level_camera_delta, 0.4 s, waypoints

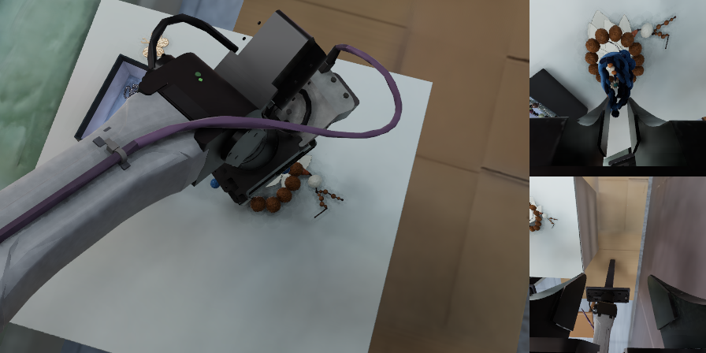R 296 450 50, 12 88 45, 97 0 -26, 87. L -18 681 182, 24 96 13, 57 -3 -82, 23. Camera 755, 0 97 26, 100 0 0

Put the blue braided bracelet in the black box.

R500500500 L456453521508435494496
